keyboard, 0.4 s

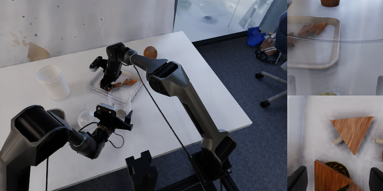R -162 688 575, -25 96 7, 41 4 91, 61. L -93 665 411, 36 34 87, 92 0 -39, 82. Camera 718, 0 81 59, 100 0 0

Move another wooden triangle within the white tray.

R> f1 s1 x39 L> x10
